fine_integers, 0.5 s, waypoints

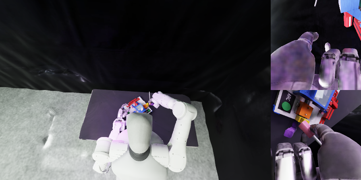R 514 -99 161, -10 52 -85, -48 72 50, 16, tips -36 -83 196, -34 -105 195, -18 -75 99, 1 -78 91, 19 -87 80. L 444 117 166, 68 -74 4, 67 59 -44, 30, tips -44 77 197, -42 115 198, -17 75 101, 3 76 93, 21 82 84. Camera -86 36 1324, 53 2 -85, 8 -100 2
51383,-9892,16124,-7914,28753,8457,1568,-3609,-8302,19594,-3350,-10458,19470,-1757,-7467,9886,112,-7829,9054,1934,-8684,8012,44350,11667,16609,3018,15910,-10085,3042,-4411,7671,19683,-4220,11461,19753,-1657,7479,10083,284,7552,9272,2060,8246,8412

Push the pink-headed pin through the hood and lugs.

49348,2092,17287,-2140,26984,11821,945,-3611,-8297,19597,-3351,-10460,19471,-1756,-7465,9888,112,-7829,9054,1933,-8685,8012,44348,11669,16596,3018,15909,-10083,3277,-4399,7713,19664,-4203,11415,19737,-1658,7480,10082,284,7553,9271,2060,8247,8411
